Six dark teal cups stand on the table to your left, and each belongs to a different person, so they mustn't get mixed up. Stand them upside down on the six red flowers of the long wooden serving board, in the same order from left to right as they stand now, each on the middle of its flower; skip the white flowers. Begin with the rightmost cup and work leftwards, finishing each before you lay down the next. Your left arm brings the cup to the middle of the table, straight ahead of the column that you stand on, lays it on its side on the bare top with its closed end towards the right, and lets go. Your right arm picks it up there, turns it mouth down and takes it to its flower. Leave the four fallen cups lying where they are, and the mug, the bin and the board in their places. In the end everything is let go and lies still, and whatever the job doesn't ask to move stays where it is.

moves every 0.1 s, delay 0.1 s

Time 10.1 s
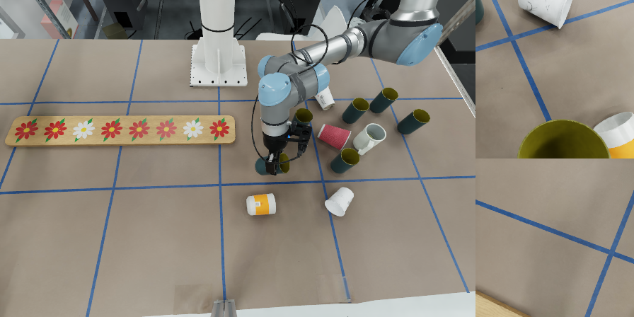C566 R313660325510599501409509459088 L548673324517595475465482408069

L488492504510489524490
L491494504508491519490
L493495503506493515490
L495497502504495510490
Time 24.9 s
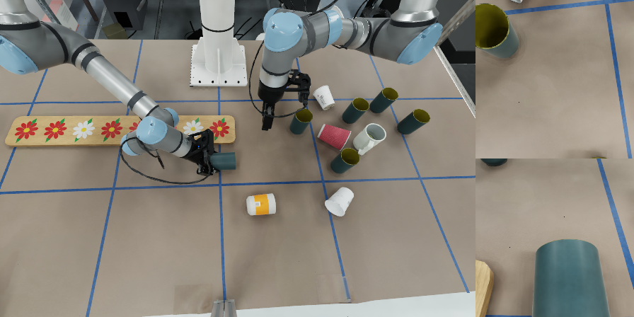C566 R498696336559581503505500400068 L537654358502600495492495400087

R459450505499500514490
R441444508499500519490
R428442511499500522490
R440455509499500517490
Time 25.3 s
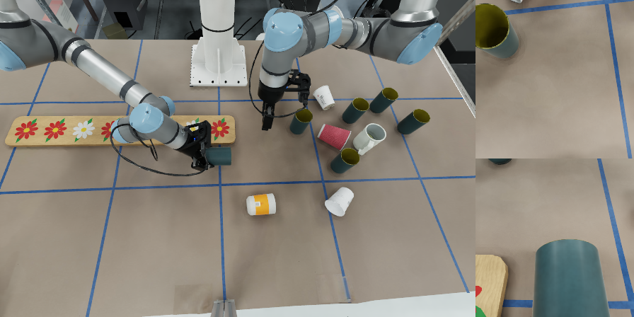C566 R491686337550587502505500400068 L537654358502600495492495400087

R435456510499500518490
R432456511499500519490
R425452512499500522490
R439461509499500518490
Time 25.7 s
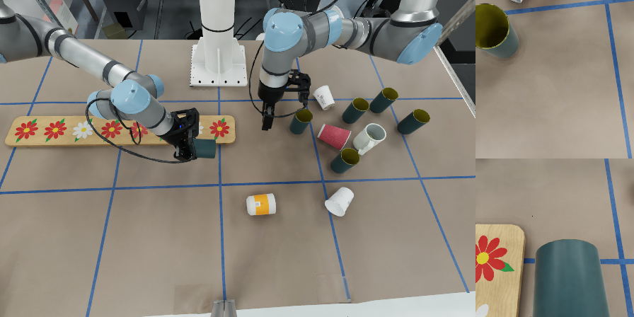C566 R476675339536593502505500400068 L537654358502600495492495400087

R435459510499500519490
R432457511499500520490
R425452512499500522490
R439461509499500518490
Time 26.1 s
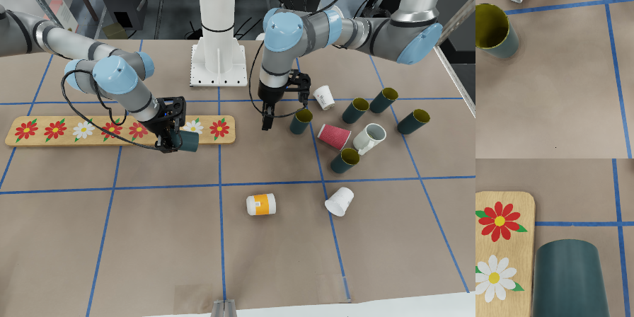C566 R461665342520598501505500400068 L537654358502600495492495400087

R435459510499500519490
R432457511499500519490
R425452512499500521490
R440461509500500517490
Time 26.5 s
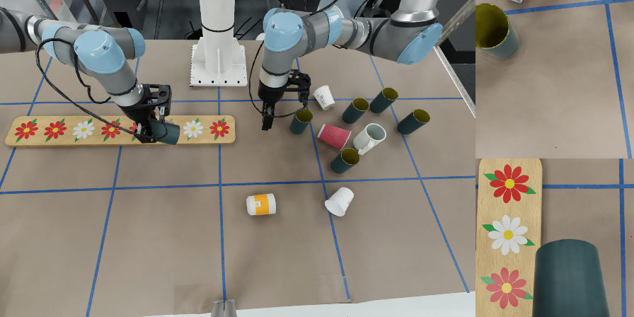C566 R443653344502600500505499400068 L537654358502600495492495400087

R436459510500500518490
R440462509500500517490
R441461509499500518490
R450466508499500515490
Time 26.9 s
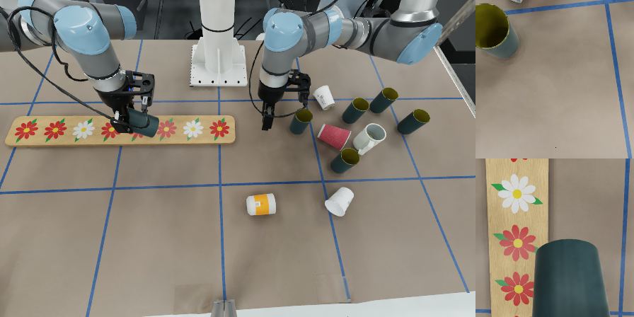C566 R430645346489599499506500400068 L537654358502600495492495400087

R458471507499500512490
R472480505499500508490
R482487503500500505490
R490493501
